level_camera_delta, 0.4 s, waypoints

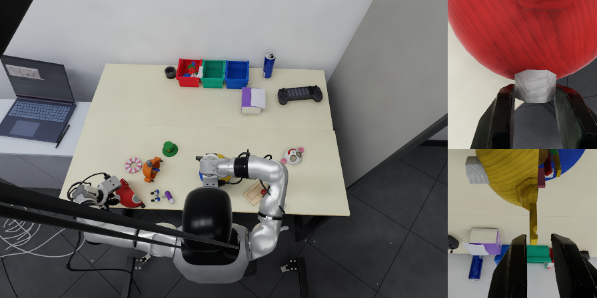R -55 861 407, 3 86 51, -100 1 3, 19. L -450 1001 307, 21 96 19, 68 0 -73, 28. Camera 1058, -2 88 47, 100 2 0

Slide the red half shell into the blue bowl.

R500500500500500500499 L499464500500500500472
